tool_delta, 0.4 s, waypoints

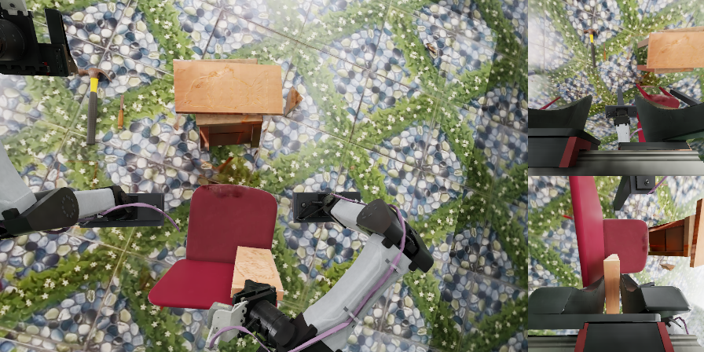R 55 671 -196, -55 80 25, 12 -22 97, 24. L -334 541 262, -1 88 47, 100 1 2, 87. Camera 865, 14 98 11, 99 -14 0

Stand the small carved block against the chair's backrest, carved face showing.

R492493508498500499476 L500500500
